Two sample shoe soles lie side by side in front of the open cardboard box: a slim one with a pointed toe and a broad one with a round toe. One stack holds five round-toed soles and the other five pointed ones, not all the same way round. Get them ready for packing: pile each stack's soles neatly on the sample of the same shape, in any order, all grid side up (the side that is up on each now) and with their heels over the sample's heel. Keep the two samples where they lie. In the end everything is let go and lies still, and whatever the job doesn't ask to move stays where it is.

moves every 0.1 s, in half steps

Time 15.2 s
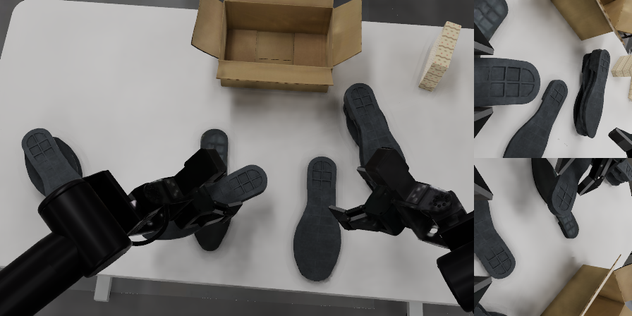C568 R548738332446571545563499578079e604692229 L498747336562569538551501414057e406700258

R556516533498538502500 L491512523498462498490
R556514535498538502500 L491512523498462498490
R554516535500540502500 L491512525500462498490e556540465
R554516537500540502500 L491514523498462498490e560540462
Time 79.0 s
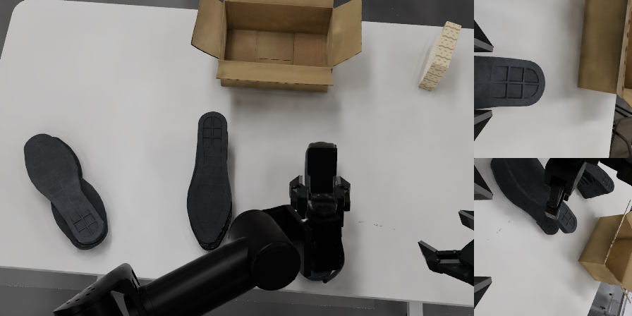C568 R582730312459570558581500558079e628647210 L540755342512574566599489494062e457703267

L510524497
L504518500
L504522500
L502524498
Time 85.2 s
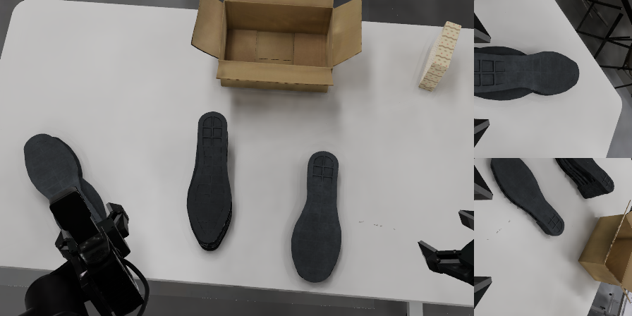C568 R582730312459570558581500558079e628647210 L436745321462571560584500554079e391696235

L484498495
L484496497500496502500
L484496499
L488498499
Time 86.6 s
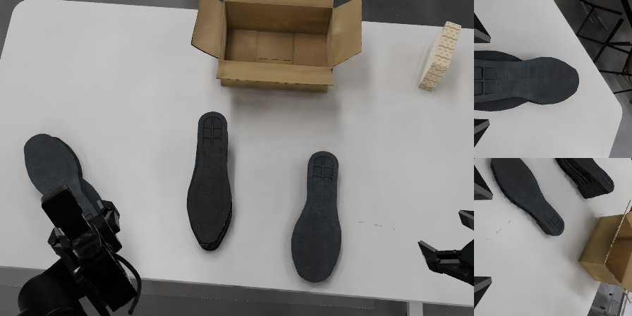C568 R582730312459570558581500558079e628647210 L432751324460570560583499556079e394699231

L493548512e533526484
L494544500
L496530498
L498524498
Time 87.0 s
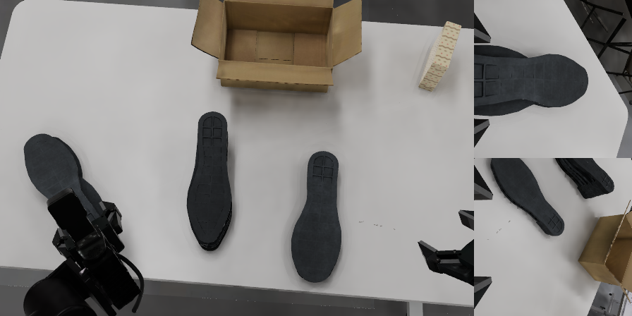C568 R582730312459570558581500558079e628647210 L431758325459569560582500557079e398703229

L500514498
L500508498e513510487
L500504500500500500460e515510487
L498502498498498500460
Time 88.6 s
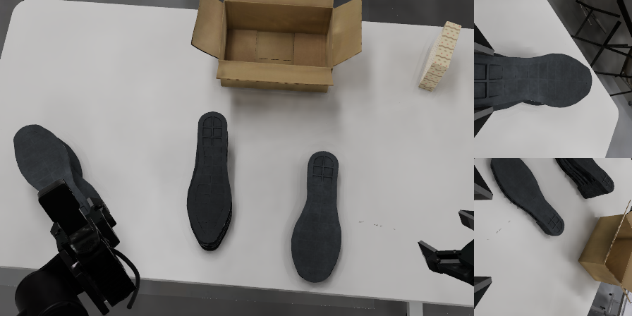C568 R582730312459570558581500558079e628647210 L431747325459570559582500557055e400704226

hold
hold
hold
hold
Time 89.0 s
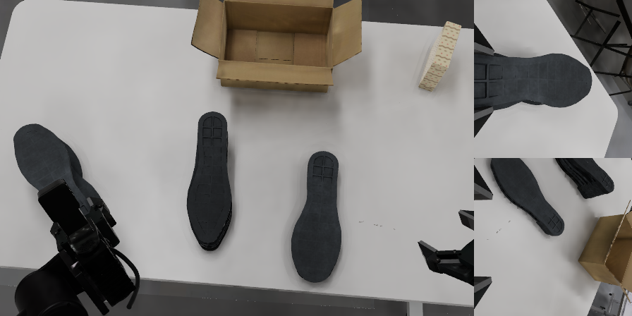C568 R582730312459570558581500558079e628647210 L431747325459570559582500557055e400704226

R482500501500490500500 L516498501500512500490
R462498502500482500500 L530496500500524500490
R444492507500476500500 L540494498500534500490
R436490510500474500500 L544494495498538500490e478484497
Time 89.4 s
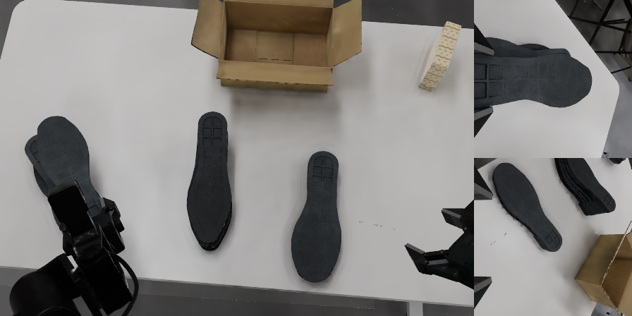C568 R574730312452571551573500568079e627650213 L437746325471570566591500541055e396701226

R433488512502472502500 L546494495498538502490e480484499
R432490510502472502500 L544494497500538500490
R434492510500472500500 L546494497500538500490
R434490510500472500500 L546494495500538502490
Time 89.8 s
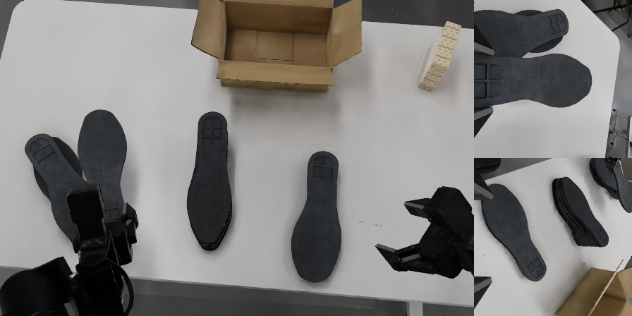C568 R562729313443571542559501580079e626655218 L446745325487570570598500518055e392697227

R435488512502474500500 L548492497500540502490
R434490510502474500500 L546490499500540502490
R434492508500472500500 L546490499500538500490
R434492510500472500500 L546492497500538500490
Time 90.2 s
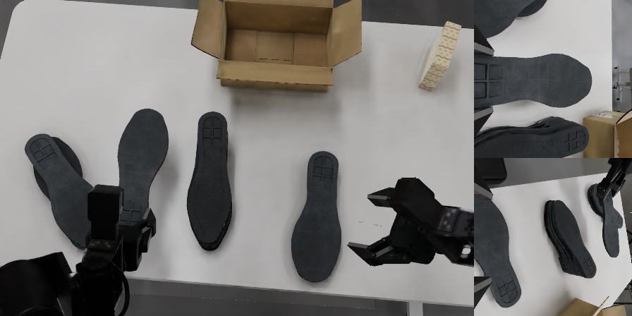C568 R549727314436571530542500591079e623661226 L456743324508570571599500489055e387692232

R434492510500474500500 L546492497500538500490
R434494508500474502500 L546492499502538502490
R434494508500472502500e471534546 L546490501502538502490
R434494510502472500500e467532548 L546492499500538502490
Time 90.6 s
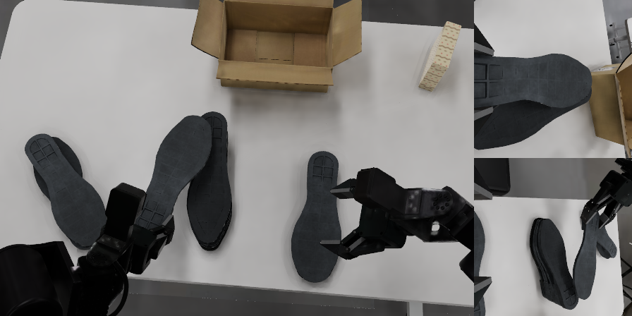C568 R535726316431571515521501598079e618667237 L467742323529570565591500459055e384688239

R440492510502476500500 L544490501500538502490
R448492507500478500500 L544492499500538500490
R472496506500488500500 L544490501502538500490
R490498505 L544492499502538502490
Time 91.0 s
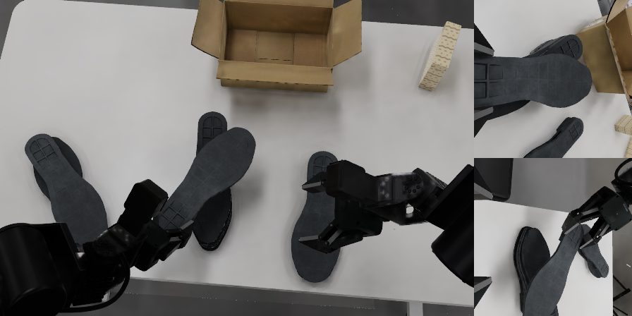C568 R527724316429570506509500600079e614670243 L477741322546570554576500435055e384686246

L544492499500538502490
L544492501500538500490
L544492503502538500490
L546492499502538500490
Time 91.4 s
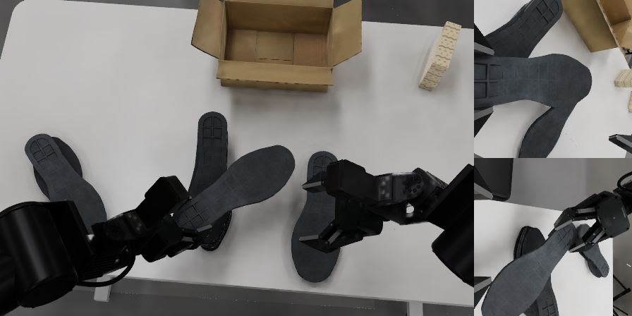C568 R527724317429570506509500600079e614670243 L485739322558570541558500418055e386685253

L548492499500538500490
L546492499500538502490
L546492501502538502490
L546492499502538500490
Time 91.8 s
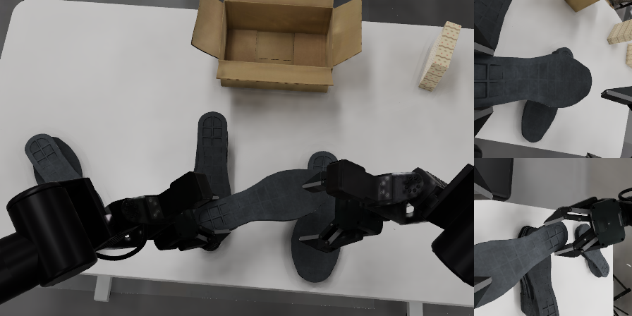C568 R527724317429571506509500600079e614670243 L496738320568570521529501404055e391684262

L548492499500538500490
L544492499500536500490
L528494502502522500490
L522496503502518500490
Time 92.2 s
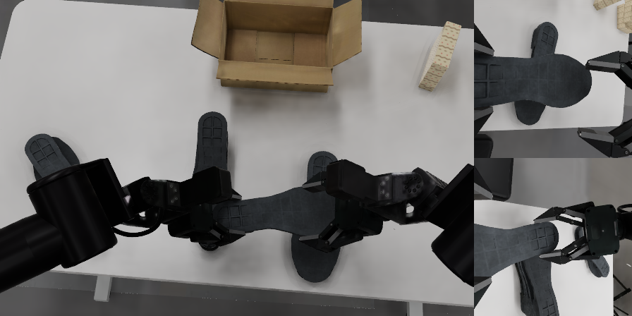C568 R527724317429571506509500600079e614670243 L503737320571570508510501400055e395684268

L526496498500520500490
L528494500500520500490
L520496501500516500490
L516498501500512500490
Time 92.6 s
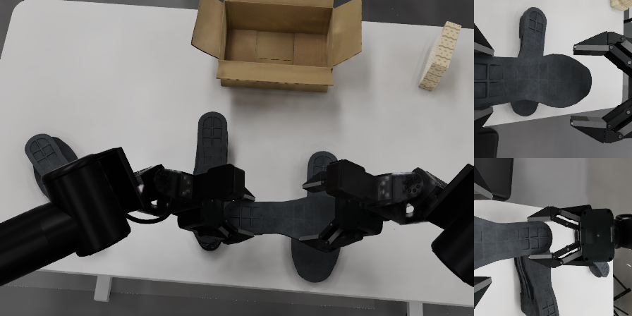C568 R527724317429571506509500600079e614670243 L508736319571571497495501400055e399683273

L514498501500512500490
L516498501500512500490
L516498501500512500490
L514496499500512498490
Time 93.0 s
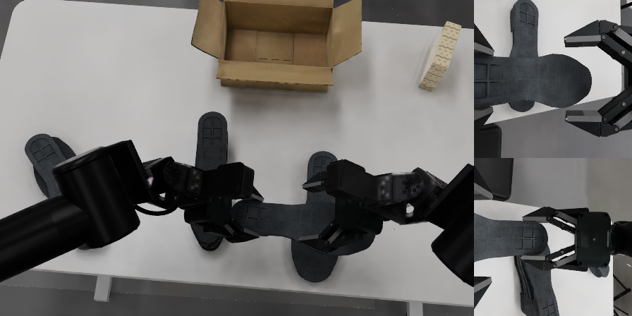C568 R527724317429571506509500600079e614670243 L510736319570571491487500401055e402683276

L508498502502506498490
hold
hold
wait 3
R488512501
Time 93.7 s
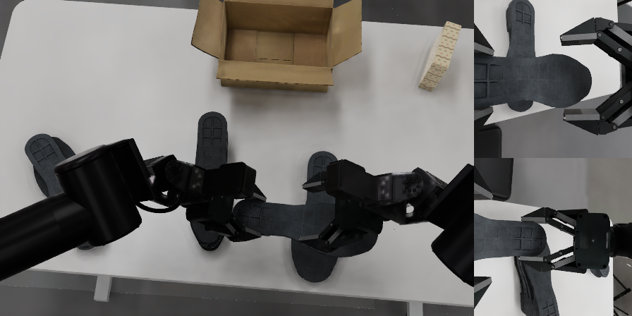C568 R527724317429571506509500600079e614670243 L511736319571570490485501401055e403683276

R476524501
R468534500500502500500
R472534500
R476528497
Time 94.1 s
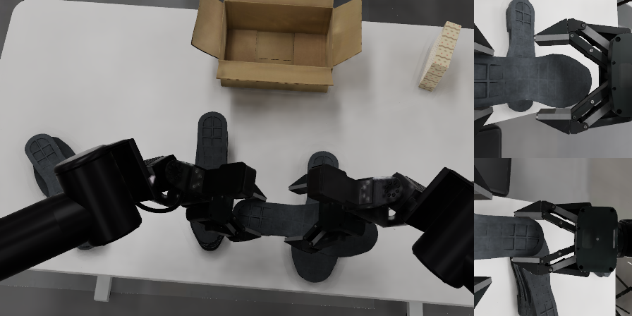C568 R521730318430571508511499599079e610673246 L511736319571570490485501401055e403683276

R486516497
R488514499
R488514501
R486514499
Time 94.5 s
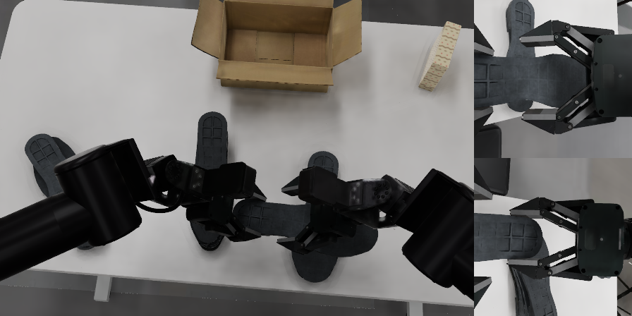C568 R519733318430571508511499599079e608675247 L511736319571570490485501401055e403683276

R490512499
R490512499
R490512499
R492508498
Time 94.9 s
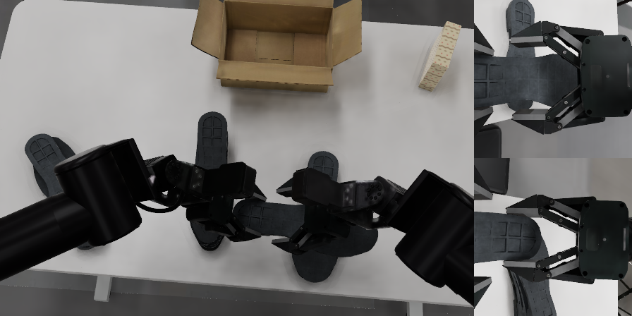C568 R517735318430571508511500599079e607676248 L511736319571570490485501401055e403683276

R496506498
R498504498
R498504498500500502460
R500502498500500502460
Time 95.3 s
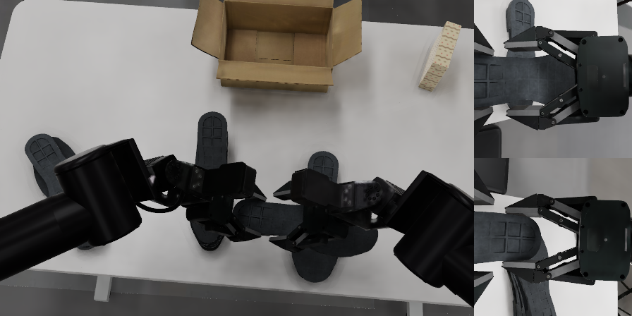C568 R516735318429570508510499599065e607676248 L511736319571570490485502401055e403683276

R500500498500500500460
R500500498500500500467
R500498498500500500467
R500498500500500500467
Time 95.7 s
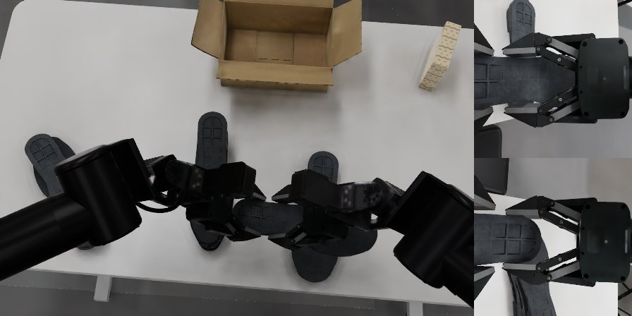C568 R516735318430571508510500599060e607677248 L511736319571570490485502401055e403683276

hold
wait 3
L500498500500500500525
L500498500500500500525
L500500500500500502522
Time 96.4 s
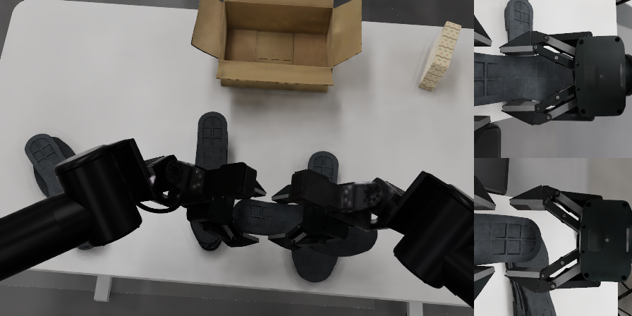C568 R516735318430571508510500599060e607677248 L512735319571570490485501401075e403683276

L496504504500500502506
L498502502
L498504500
hold
R518500497 L482488503
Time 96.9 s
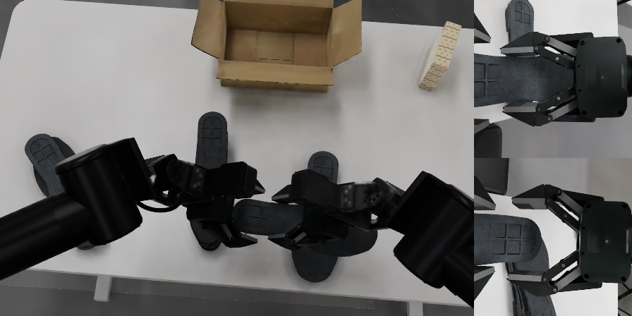C568 R517735318429570508510500599060e607676247 L511735319570570490484501401079e402682276

R534500496500502500490 L468470506
R542508502500514500490 L451462513500490500500
R536512506500524502490 L443462513500484500500
R529516508500530502490 L439480514500472500500
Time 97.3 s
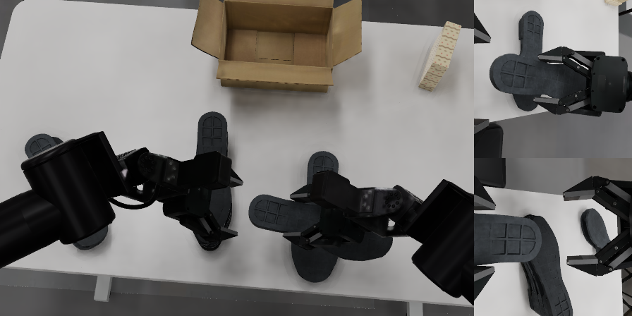C568 R524736319431570517523499597060e611676243 L501729321571570496493501400079e395678273

R523516513500532502490 L441494516502464500500
R517516513498532502490 L444508509500462500500
R515516513498532502490 L449512511498460500500
R513514513500532502490 L450514509498460500500
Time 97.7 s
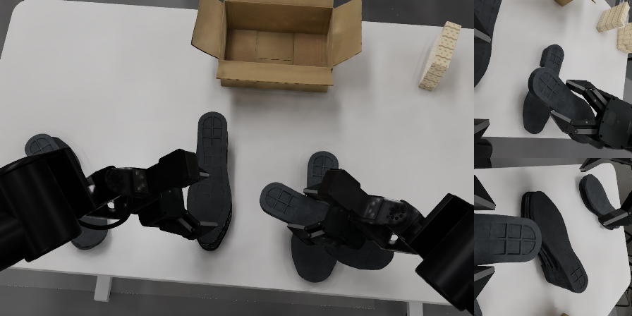C568 R528739323436569533545499589060e611678238 L490730325569570516522501402079e387677265

R513514513500532502490 L450512509500462500500
R513516513500532502490 L450514509498462500500
R511516513500532502490 L449514511498460500500e482506459
R509516514500532502490 L449514511500460500500e484508459
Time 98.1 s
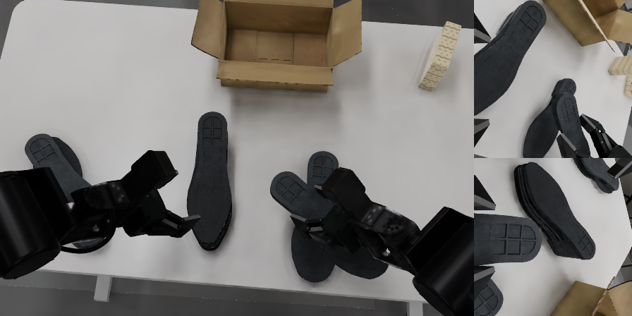C568 R531742327445568548565499576060e610681235 L480732328562570535549501413079e382676257

R509514514500532502490 L450514509500460500500
R509514514500530502490 L450514509498462500500
R509516514500530504490e477536481 L450514509498462500500
R511516515500532504490e475540479 L449514511500460500500
